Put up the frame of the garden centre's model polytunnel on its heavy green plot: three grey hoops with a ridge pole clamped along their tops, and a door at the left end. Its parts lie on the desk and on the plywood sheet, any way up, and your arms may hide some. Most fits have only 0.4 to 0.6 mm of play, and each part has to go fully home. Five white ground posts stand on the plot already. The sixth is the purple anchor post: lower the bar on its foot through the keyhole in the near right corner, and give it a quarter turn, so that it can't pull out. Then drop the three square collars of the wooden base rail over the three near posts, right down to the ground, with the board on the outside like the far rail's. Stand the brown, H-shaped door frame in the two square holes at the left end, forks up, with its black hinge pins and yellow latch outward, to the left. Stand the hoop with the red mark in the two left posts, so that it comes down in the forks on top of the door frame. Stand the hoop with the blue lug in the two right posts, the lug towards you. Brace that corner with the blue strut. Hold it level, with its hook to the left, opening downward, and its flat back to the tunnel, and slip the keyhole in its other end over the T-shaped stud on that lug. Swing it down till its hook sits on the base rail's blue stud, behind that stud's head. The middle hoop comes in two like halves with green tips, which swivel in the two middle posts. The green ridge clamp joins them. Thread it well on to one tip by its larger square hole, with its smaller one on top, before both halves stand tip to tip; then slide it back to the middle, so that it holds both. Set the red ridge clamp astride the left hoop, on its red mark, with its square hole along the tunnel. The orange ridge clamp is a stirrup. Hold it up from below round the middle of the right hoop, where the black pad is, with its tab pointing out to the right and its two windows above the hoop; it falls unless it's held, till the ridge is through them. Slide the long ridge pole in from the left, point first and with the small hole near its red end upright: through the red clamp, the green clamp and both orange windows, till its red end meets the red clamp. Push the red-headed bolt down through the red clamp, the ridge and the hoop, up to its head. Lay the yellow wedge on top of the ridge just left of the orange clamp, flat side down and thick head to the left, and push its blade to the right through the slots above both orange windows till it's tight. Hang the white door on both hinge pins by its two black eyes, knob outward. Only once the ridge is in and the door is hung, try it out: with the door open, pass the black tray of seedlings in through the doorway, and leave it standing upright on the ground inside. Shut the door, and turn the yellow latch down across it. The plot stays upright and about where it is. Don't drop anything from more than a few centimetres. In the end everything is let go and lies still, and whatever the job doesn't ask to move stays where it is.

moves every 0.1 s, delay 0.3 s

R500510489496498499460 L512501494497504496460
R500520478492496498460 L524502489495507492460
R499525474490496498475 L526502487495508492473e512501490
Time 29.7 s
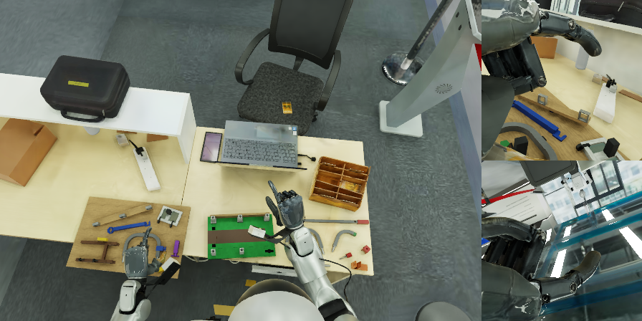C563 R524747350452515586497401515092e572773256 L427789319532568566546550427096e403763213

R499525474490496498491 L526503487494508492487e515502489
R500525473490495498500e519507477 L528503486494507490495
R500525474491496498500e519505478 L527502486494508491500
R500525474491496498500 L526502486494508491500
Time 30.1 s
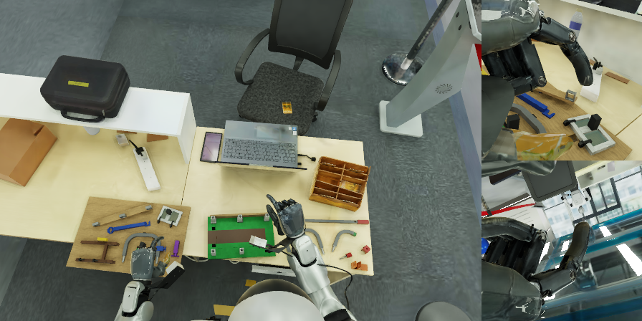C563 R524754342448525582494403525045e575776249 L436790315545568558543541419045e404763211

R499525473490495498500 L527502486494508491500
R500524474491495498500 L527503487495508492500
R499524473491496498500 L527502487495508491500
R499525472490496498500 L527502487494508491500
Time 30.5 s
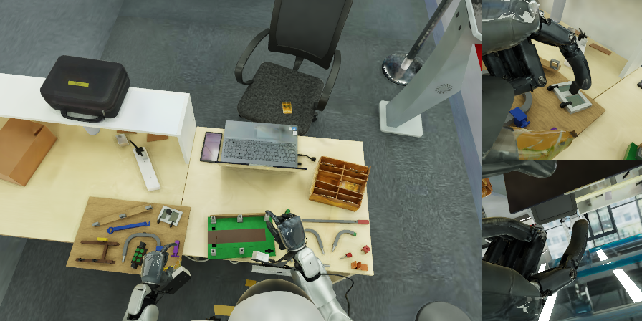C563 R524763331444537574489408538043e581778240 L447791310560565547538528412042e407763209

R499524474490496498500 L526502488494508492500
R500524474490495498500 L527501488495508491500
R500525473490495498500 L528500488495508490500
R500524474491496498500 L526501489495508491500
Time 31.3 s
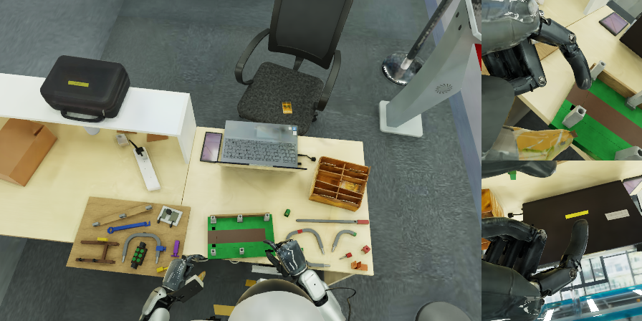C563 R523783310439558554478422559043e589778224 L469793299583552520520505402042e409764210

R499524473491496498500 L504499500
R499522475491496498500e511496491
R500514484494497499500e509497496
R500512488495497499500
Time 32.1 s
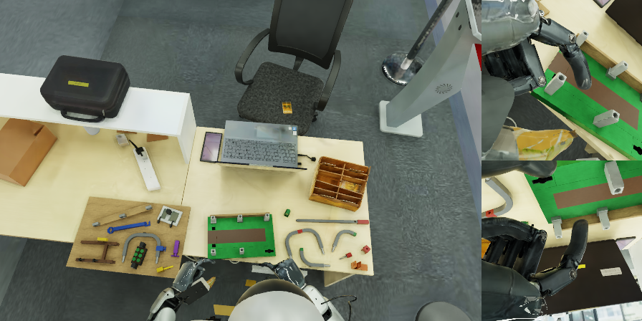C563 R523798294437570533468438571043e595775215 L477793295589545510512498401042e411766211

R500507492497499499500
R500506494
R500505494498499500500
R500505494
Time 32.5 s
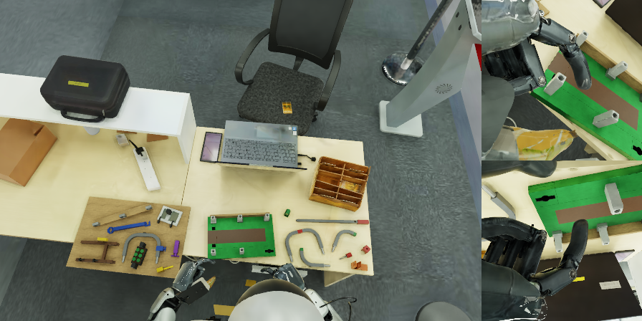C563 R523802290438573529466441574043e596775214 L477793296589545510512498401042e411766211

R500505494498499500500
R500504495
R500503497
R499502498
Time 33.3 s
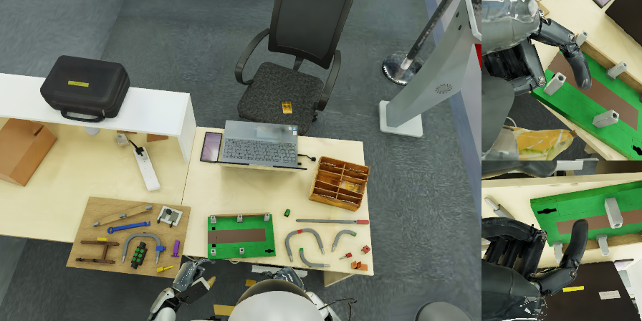C563 R523804287437574526465444575043e597774213 L477793296589545510512498401042e411766212

L490505505507510510492
L485507508510512513500
L484507509510512513500
L485508508509512513500
L485507508509511513500
L485507508509511513500
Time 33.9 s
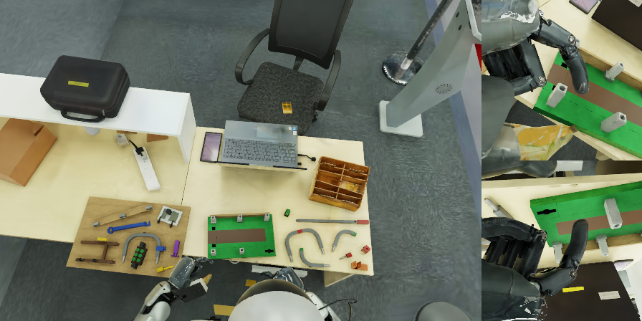C563 R523804287437574526465444575043e597774213 L474795297583555504499509400033e405765217

L485507508509512513500
L485507509510512513500
L484507509510511512500
L484507508509511512500
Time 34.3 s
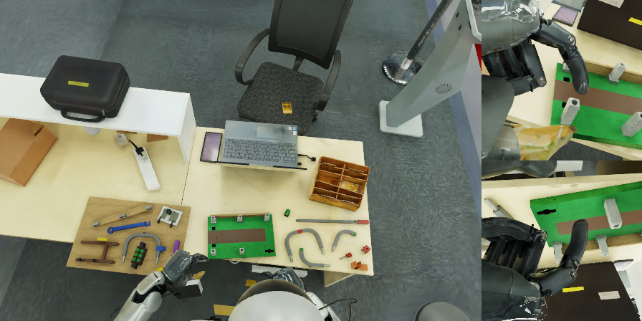C563 R523804287437574526465444575043e597774213 L468797300573569499480520404033e398764225

L485507508509512513500e482488524
L485507509509512513500e482487526
L483506511510511513500
L483506511510511513500
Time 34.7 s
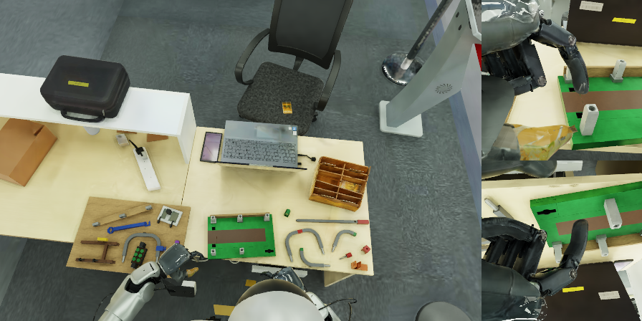C563 R523804287437574526465444575043e597774213 L463800303560580498460527412033e392761233

L484506509510511513500
L485505510510511512500e486485523
L485505509509511512500e486483524
L481505512510511513500
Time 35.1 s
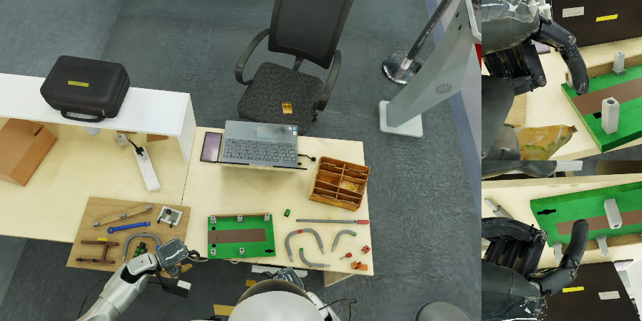C563 R523804287437574526465444575043e597774213 L458803306544590501441530425033e387757242

L483505511510511513500
L485505510510510512500
L485505510510511512500e491483520
L485506509509511512500e491481522
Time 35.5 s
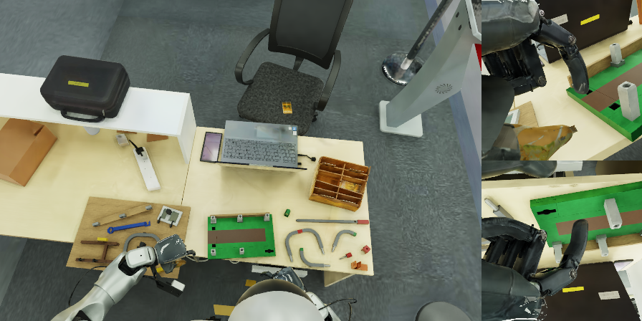C563 R523804287437574526465444575043e597774213 L452805309529595507425527440033e383752250

L482503514511510513500
L484503512511511512500
L485505509509511512500
L485505510509510512500e496486516
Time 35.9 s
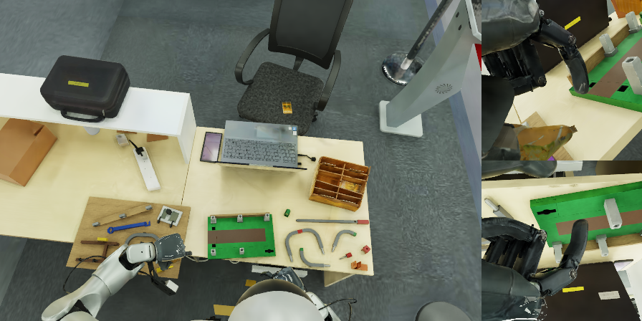C563 R523804287437574526465444575043e597774213 L447808311515598516412520457033e381747257

L485505510510511512500e496484517
L486505514508508509500
L492508511505504505500
L496509506503502503500
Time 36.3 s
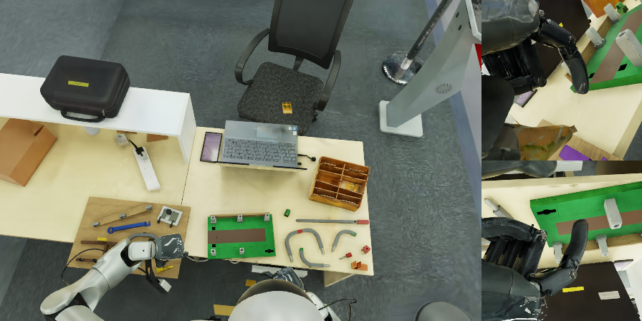C563 R523804287437574526465444575043e597774213 L442811314502596528404509475033e380744262

L497508504502502503500e501493511
L497506504501502502500e501491513
L495501509502501502500
L496503507502500502500
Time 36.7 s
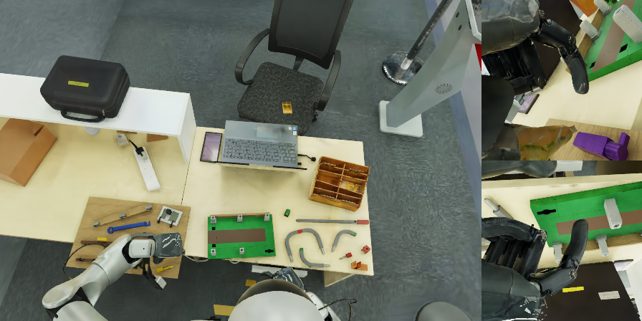C563 R523804287437574526465444575043e597774213 L439814316497594534402503482033e381743265

L498505503502501502500
L498505503
L498504503501501501500
L498502502
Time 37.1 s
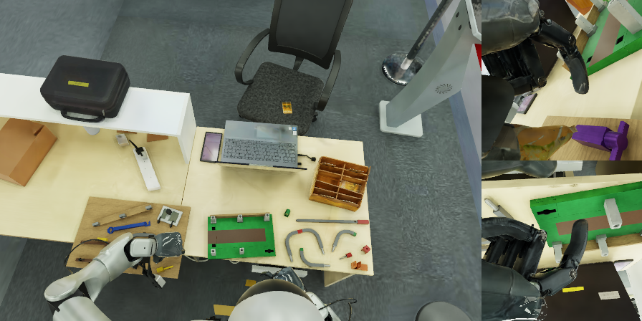C563 R523804287437574526465444575043e597774213 L438816318495593536401501484033e382741268

Le499496503
hold
L498499502
L498500501
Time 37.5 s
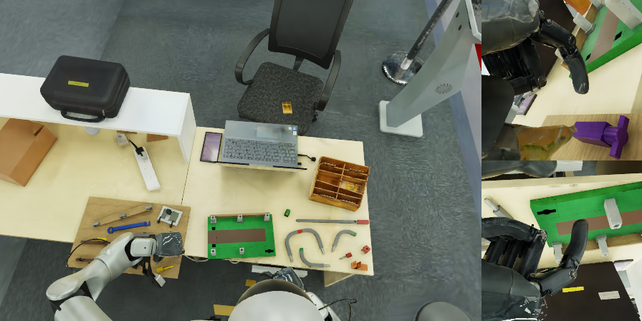C563 R523804287437574526465444575043e597774213 L438817319495593537401501485033e382741269

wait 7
L499502501
L499504502
L501505502
L502503501
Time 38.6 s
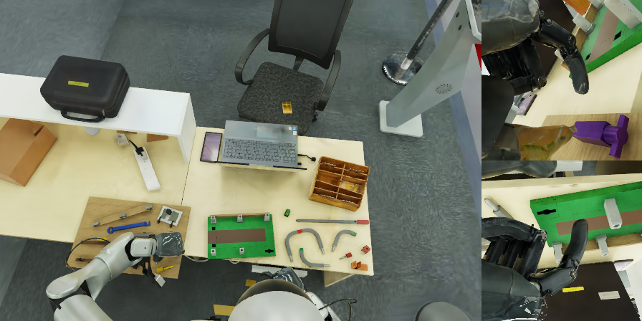C563 R523804287437574526465444575043e597774213 L437817319495593537401500485033e382741270

L502504501
L501505501
L501505501
L501504500
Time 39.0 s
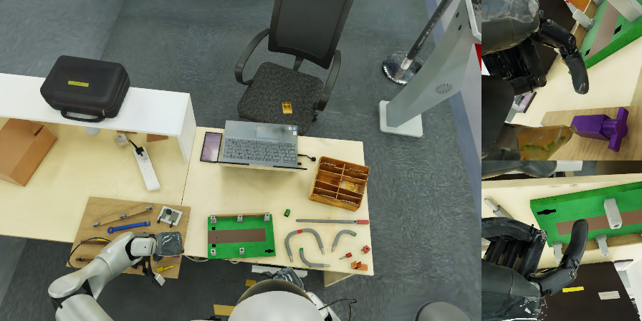C563 R523804287437574526465444575043e597774213 L437819320494593537401500485033e383742270

L502504500
L502505501
L501506501
L501504500
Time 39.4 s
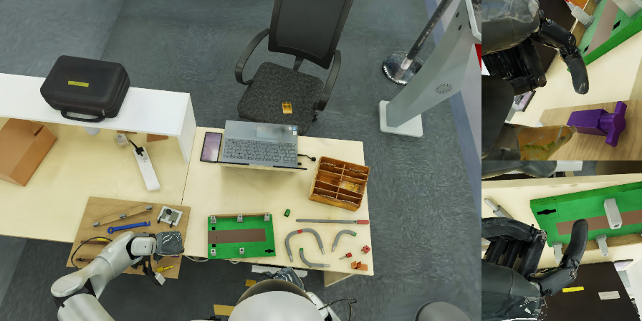C563 R523804287437574526465444575043e597774213 L437820321494593537401500485033e384743271

L502504500
L502505500
L501506501
L501504500
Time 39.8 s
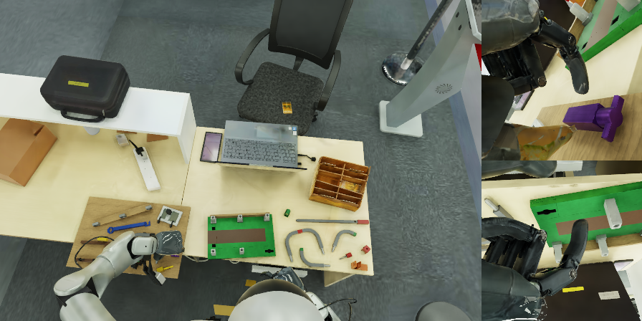C563 R523804287437574526465444575043e597774213 L437822322494593537401500485033e386744271

L502504500
L502505500
L502506501
L501504500
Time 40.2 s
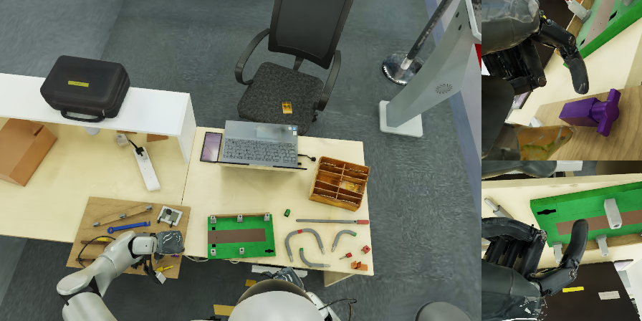C563 R523804287437574526465444575043e597774213 L437824322494593537401500485033e387745272

L502502499
L501501499
hold
hold
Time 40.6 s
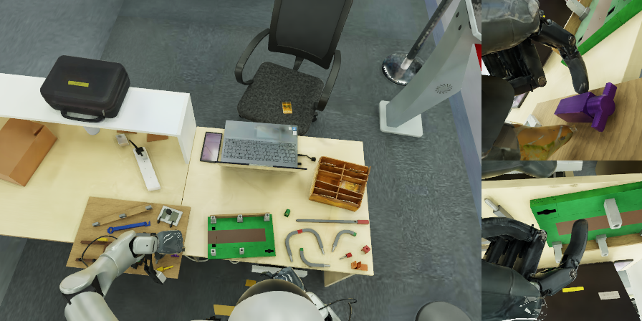C563 R523804287437574526465444575043e597774213 L437825323494593537401500485033e388745272

L502500499
L502500499
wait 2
L501500499500501500469
L500500499500501500469
L500500500500501500489
L500500500500500500489
L500500500500500500489
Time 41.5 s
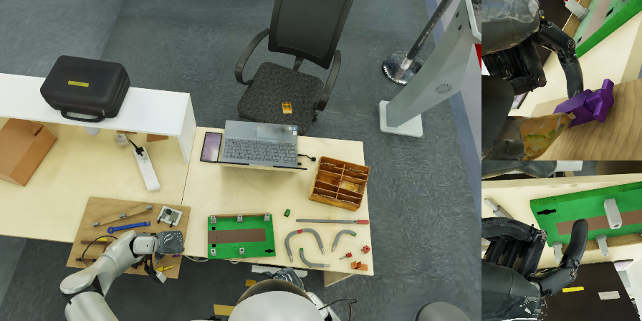C563 R523804287437574526465444575042e597774213 L437825323495593537401500485015e388746272

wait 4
L500478500
L501455500
L497466504
L494489504
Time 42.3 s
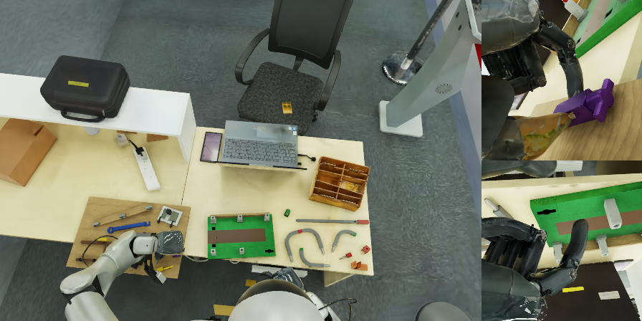C563 R523804287437574526465444575042e597774213 L437824322495593537401500486015e387745272

L497499501
hold
hold
hold
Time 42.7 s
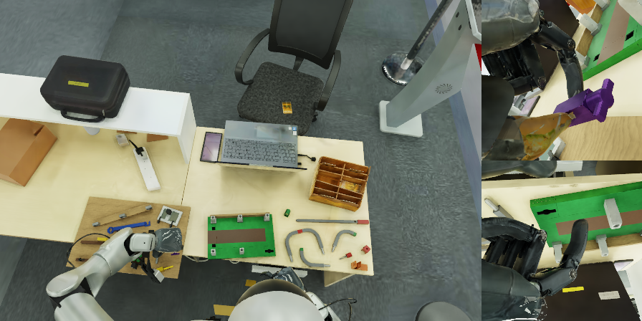C563 R523804287437574526465444575042e597774213 L437814322495593537401500486015e382740271

R500496502496497503493 L506486499498500497490
R499492504492496506493 L514473497496499492490
R500489508493496507500 L516467497496499490490
R500493505496497504500 L507481498498499495490
R501494505496497504500 L508481499498499495490
R500492505493496506500 L513473497496499492490
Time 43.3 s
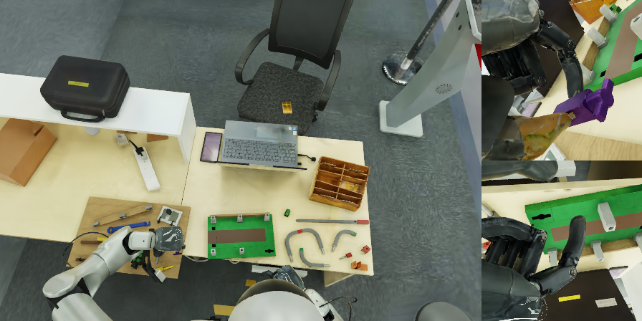C563 R522803287432571517465448578036e597775214 L441807321502594533401507485015e381738271

R500490508493496507500 L516467497496499490490
R501493506497498504500 L508480498498499495490
R501494506496498504500 L510482497498499494490
R499492505492496507500 L516475496496498490490
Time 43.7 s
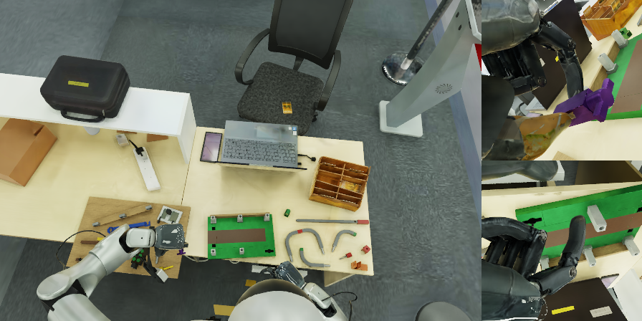C563 R522800289426566506465453581036e598775218 L447797319512595528403517484015e379736270

R500490507492496507500 L518471495495498489490e497491503
R500490507492496507500 L518472495495499489490e498492503
R499490508492495508500 L518470497496499489490
R499491508493496508500 L518473496495499489490
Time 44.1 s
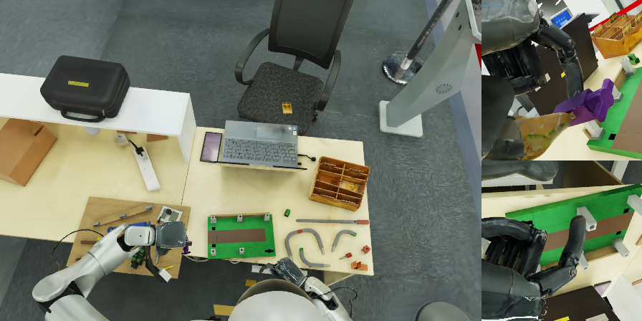C563 R521797290420560497465458583036e598776221 L452788317523595523406528480015e378734270

R499490508493496508500 L519474495494499489490
R499489507491495508500 L521474494494498488490
R500490507493496507500 L519478495496499489490
R500490508493496507500 L520480493495499489490
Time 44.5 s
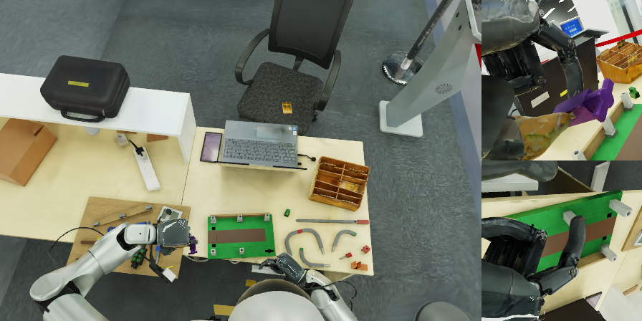C563 R521793292414549484464464586036e598776226 L460776315538591516412541476015e378732271

R499489508490495509500 L523476492494498487490
R499490507493496507500 L519481493495499489490
R499490507493496507500 L520482494494499488490
R499488508490494510500 L525478493493499486490
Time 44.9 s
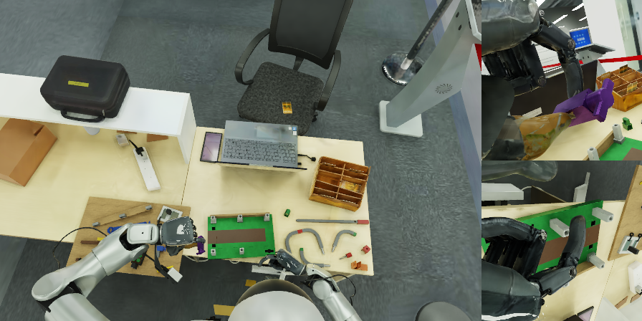C563 R520789294411535472461471588036e597776230 L468766313552585510420553471015e378733271

R499491507493496507500 L519485493495499490490
R499491507493496507500 L519485493495499489490
R498488507490494509500 L524481492493498485490
R499491507494497506500 L519487493495499489490
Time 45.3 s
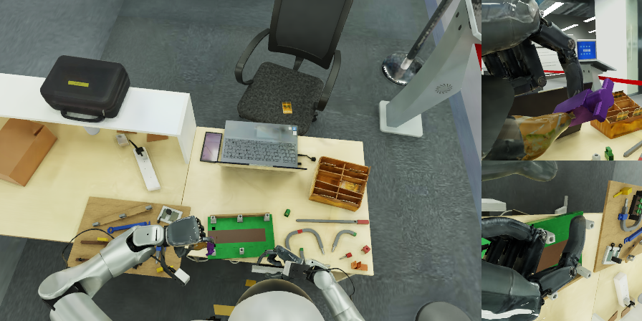C563 R520785296410520462458478588036e595777235 L477758310566575505431563464015e381737272

R499491507493497507500 L520489493495500489490
R499488507489494510500 L526484492493498485490
R498485510488493511500 L530484490491498483490
R498485510488493511500 L530486489491499482490
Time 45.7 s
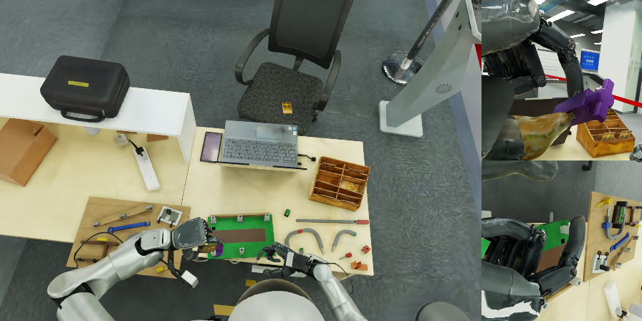C563 R519781298411506455455484588036e592777240 L484752308577564501442570458015e385742272

R498486509488494511500 L531490489491499482490
R498486509488494512500 L531494489491498482490
R498486509488493512500 L531497489490498483490e541538479
R498486509488493511500 L532498489490499483490e546539473
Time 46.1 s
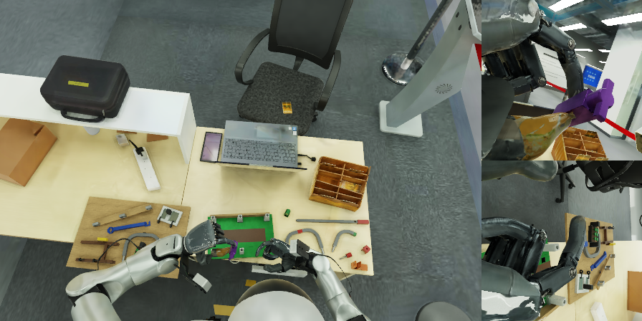C563 R518776301417482447448492585036e588776245 L495746305590544497461577449015e394751272

R498486509488493511500 L520500491493500489490
R497486509488494511500 L508500496497500496490
R497486508488494511500
R497486507488493511500 Le506507489
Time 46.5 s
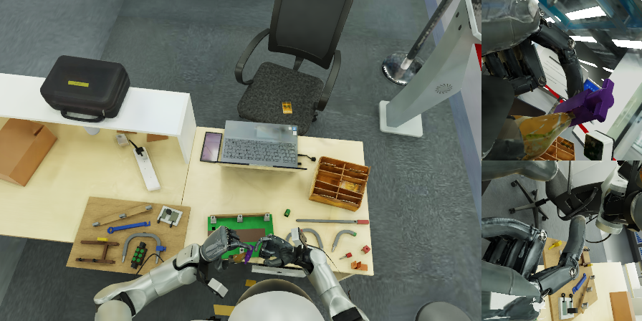C563 R517770304428458445440498580036e584775250 L507745301597522495479577440015e407763266

R497485507488493511500e498495514 Le507508487
R496485507488493512500e499495514 L501501498
R495488503492494507500
R494488499496496503500
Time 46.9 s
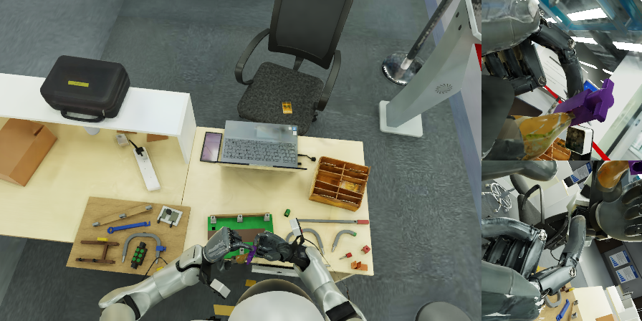C563 R517764308442436450433502575036e580774254 L508745301598521495481577439015e410766263

R496488498498498503500
R497492498498499502500 Le504504494
R497494498498499502500 Le505504493
R498494498
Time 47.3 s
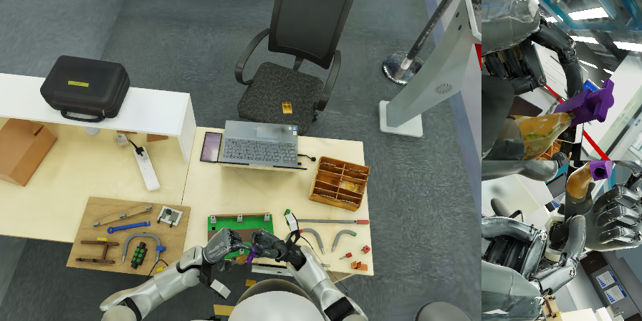C563 R515759309452425454428503569036e579773257 L508745301598520495481577438015e411767261

R498495498499499501500
R498495498498499502500
R498495499
R498496499499499501500
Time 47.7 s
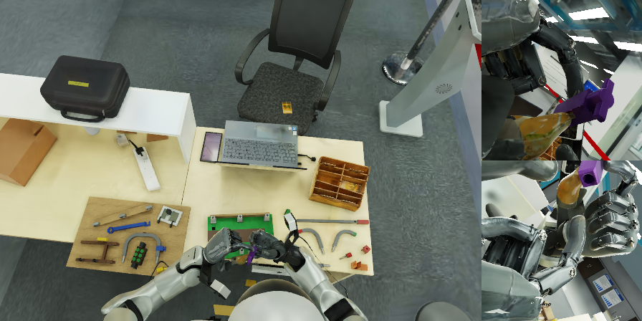C563 R514756308455423455427503569036e579773256 L508745301598520495481576438015e412768260

R499498499
hold
hold
hold
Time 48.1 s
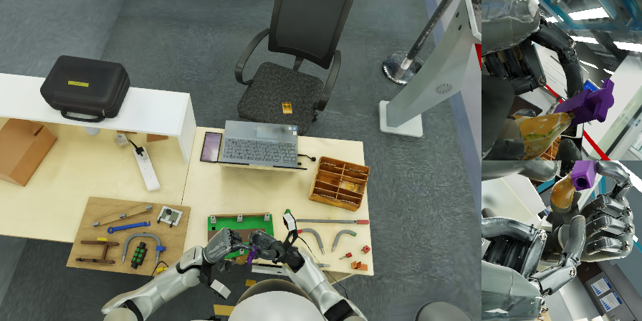C563 R513755308456422456426503568036e579774255 L508745300598520495481576438015e412768260

R497492496
R494485492500500501500
R493484490
R493485490
R496491494
R500497497
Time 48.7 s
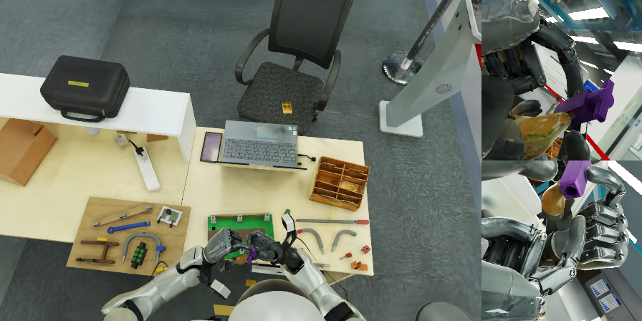C563 R511751306457421456426502568036e579774253 L508745300598520495481576438015e412768260

hold
hold
hold
R500500501500500501467
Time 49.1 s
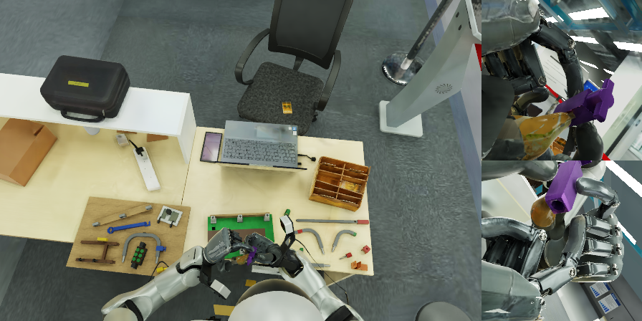C563 R510748304457421456426502568036e579775251 L508745300598520495481576438015e412768260

R500500500500500501467
R500500501500500500488
R500500501500500500488
R500500501500500500488
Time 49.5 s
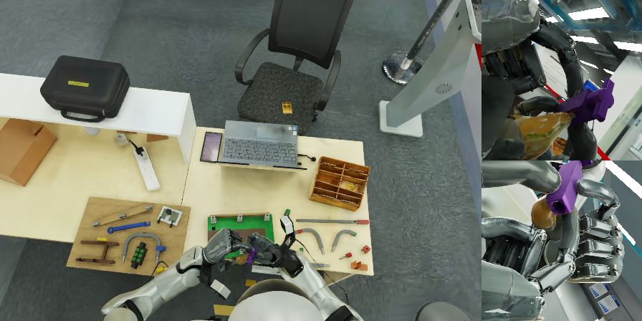C563 R510748303458421456426502568016e579775251 L508745301598520495481576438015e412768260

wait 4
L500500500500500500522
L500500500500500500522
L500500500500500500513
hold
hold
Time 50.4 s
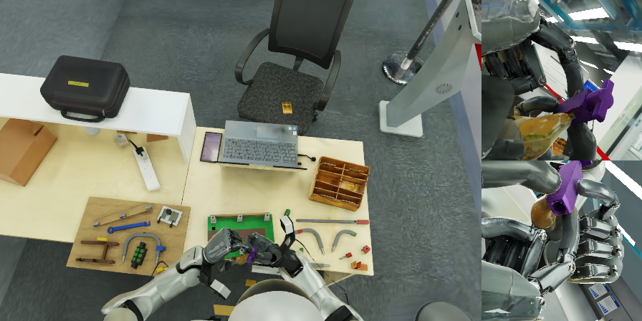C563 R510748304458421456426502567016e579775251 L508745300598520495481576438021e412768260

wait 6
L491498501
L484496501
L482498501
L490500500
L492500500
